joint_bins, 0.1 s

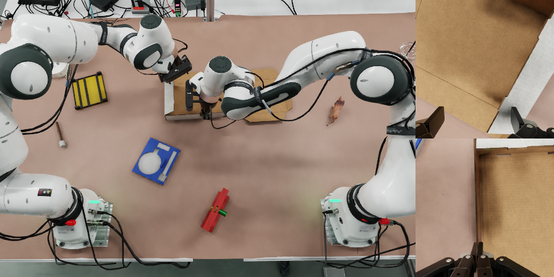R joints 12 52 47 -100 -45 141 -13, 390 46 48, -1 21 -98, 100 3 -1, 4. L joints -4 37 -32 -106 24 144 104, 560 158 78, 6 -12 -99, -48 87 -13, 89. Camera -91 14 1037, 34 1 -94, 0 -100 -1

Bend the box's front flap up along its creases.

128 128 128 128 128 128 128 0 128 127 128 128 128 128 128 255
